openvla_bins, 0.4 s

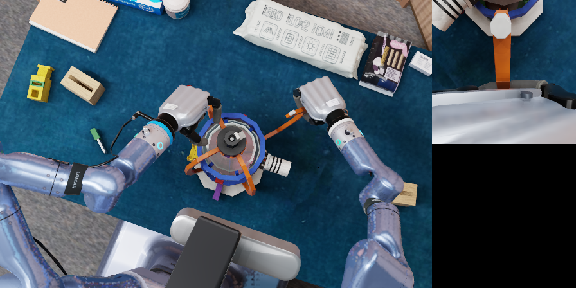R 215 -77 1223, -29 31 91, -44 -89 16, 9, tips -22 91 129, -27 119 129, -29 84 76, -47 87 73, -63 88 64. L -12 -30 1074, 59 52 61, 45 -85 29, 41, tips 33 78 135, 38 138 133, 36 85 76, 53 87 71, 71 91 66. Camera 1363, 0 -17 -99

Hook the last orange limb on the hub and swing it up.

119 132 127 128 128 128 0 128 128 128 128 128 128 128 128 128 128 128 128 128 128 128 128 128 128 128 128 128 124 128 128 128 128 128 128 128 128 128 128 128 128 128 128 128
